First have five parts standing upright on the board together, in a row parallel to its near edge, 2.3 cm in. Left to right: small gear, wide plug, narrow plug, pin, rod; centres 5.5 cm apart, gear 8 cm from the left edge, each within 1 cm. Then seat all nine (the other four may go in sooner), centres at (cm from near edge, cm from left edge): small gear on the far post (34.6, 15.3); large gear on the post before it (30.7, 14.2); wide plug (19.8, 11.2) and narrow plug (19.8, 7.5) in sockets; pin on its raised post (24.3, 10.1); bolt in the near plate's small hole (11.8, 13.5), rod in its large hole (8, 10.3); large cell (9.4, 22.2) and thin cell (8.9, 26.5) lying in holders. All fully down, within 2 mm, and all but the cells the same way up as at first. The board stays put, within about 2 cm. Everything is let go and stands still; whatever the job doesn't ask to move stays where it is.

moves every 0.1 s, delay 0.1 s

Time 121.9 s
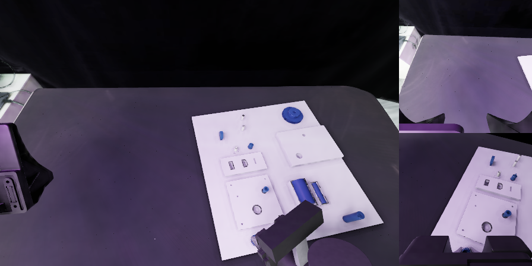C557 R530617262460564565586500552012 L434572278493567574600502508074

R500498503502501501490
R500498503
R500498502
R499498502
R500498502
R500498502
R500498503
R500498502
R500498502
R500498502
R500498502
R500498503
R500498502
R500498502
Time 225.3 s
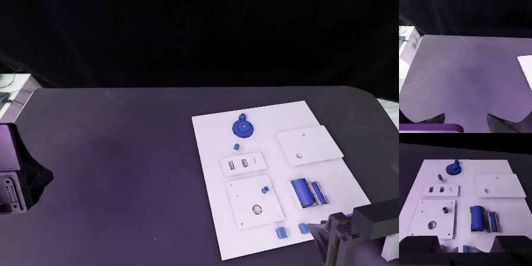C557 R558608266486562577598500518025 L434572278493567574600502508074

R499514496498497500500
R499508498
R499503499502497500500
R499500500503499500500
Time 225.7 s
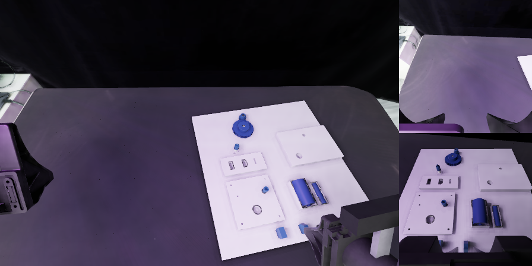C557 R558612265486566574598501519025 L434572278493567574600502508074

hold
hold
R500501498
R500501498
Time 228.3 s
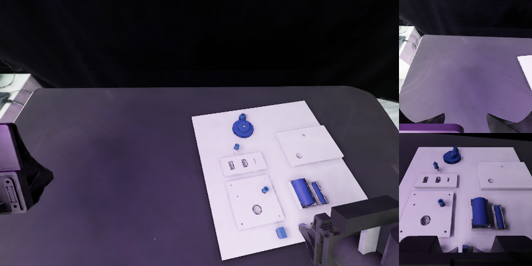C557 R558617266486565574598500519025 L434572278493567574600502508074

R499501501
hold
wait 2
R499502500
hold
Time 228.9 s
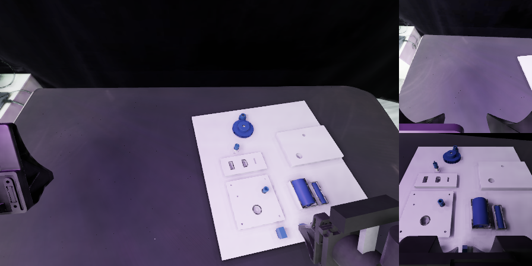C557 R558617266486565574598500519025 L434572278493567574600502508074

hold
hold
hold
hold
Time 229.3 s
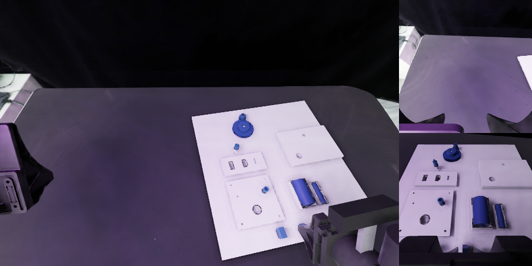C557 R558618266486566574598500519025 L434572278493567574600502508074

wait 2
R500498501500500500475
R500498501500500500475
R500498501500500500488
R500498501500500500494
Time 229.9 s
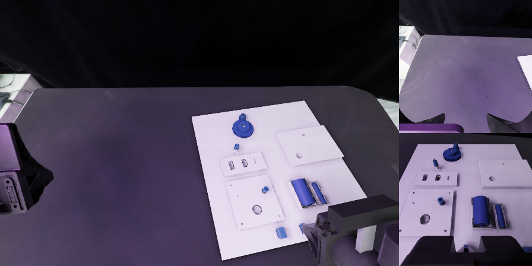C557 R558618266486566574598500519006 L434572278493567574600502508074

R500498501500500500494
R500498501501500500494
R500498501
R500498501
R500498501
R500498501
R500498501
R500498501
R500498501
R500498501
R500498501
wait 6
R500487502502500500494
R500474504504500501494
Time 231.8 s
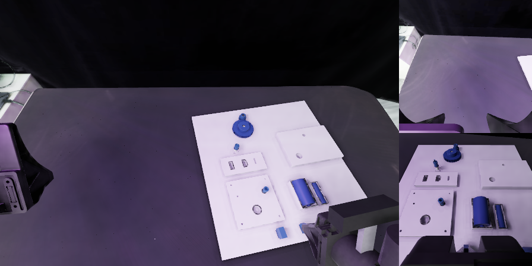C557 R558617266485565574598500519006 L434572278493567574600502508074

R496472506501500500494
R493479505495501500494
R486489508493501500494
R483495512492503500494
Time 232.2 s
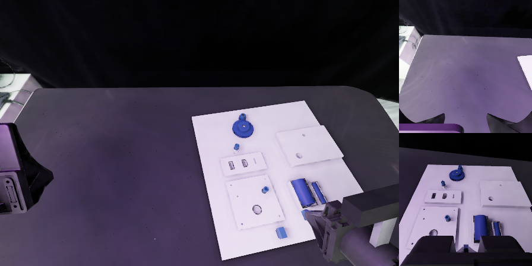C557 R554605272482559579597500523006 L434572278493567574600502508074

R484496515494504500494
R483495521495506500494
R482493526497507500494
R481495526497507500494
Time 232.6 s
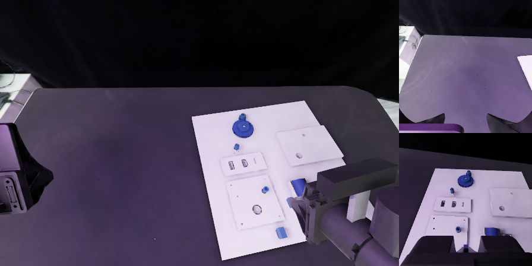C557 R545602278480562576597501525006 L434572278493567574600502508074

R480495529498507501494
R479495532500507501494
R479495532500506501494
R478497533501506501494
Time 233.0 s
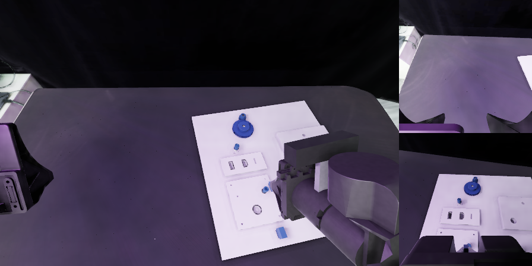C557 R536601287481563575597501524006 L434572278493567574600502508074

R477499535501506501494
R478501533501506500494
R477505533500506500494
R478508532500506501494
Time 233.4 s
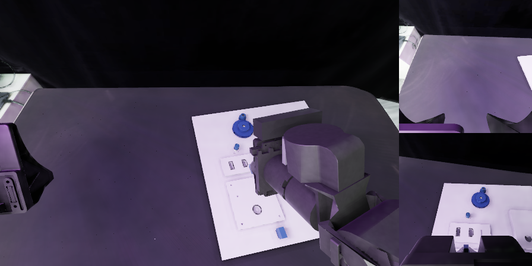C557 R527600296481563575597501524006 L434572278493567574600502508074

R482509530500506501494
R487515524500505501494
R491518518500505500494
R494520515500505500494
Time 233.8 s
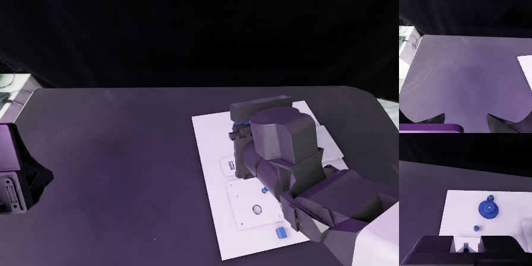C557 R521603303482563576597501522006 L434572278493567574600502508074

R498519509499504500494
R501516506499504500494
R503513503500504500494
R504516501499504499494
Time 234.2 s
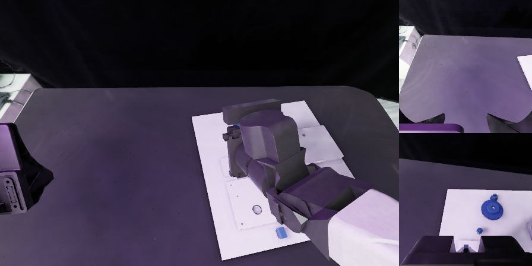C557 R520606305482562576598502522006 L434572278493567574600502508074

R505520498497504498494
R507525495496504498494
R508528493495504497494
R508527493495504497494
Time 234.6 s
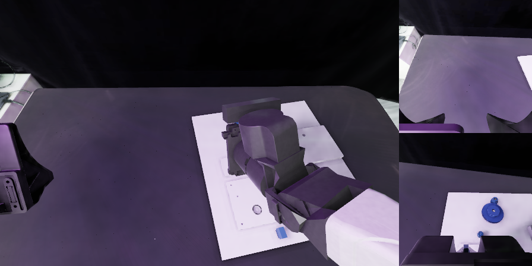C557 R519606306482561577598502522006 L434572278493567574600502508074

R508526493494504497494
R508524493495504498494
R508523493495504498494
R508523493495504498494
